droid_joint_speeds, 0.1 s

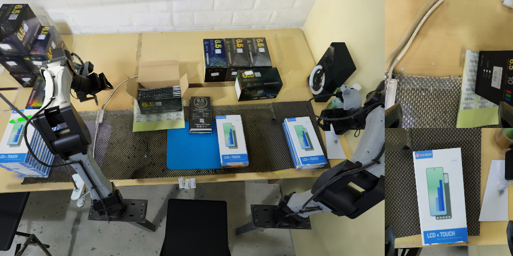R joints -35 86 87 -73 -15 -38, 287 -446 222, 39 5 -92, 10 -100 -1, 98. L joints 23 116 104 -64 25 1, 434 410 145, 37 -30 -88, 26 -88 41, 83. Camera -125 24 917, 47 1 -88, 4 -100 0

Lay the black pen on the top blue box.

[0.00, 0.00, 0.00, 0.00, 0.00, 0.00, 0.00, -0.02, 0.67, 0.78, 0.14, -0.69, -0.10, 0.15]
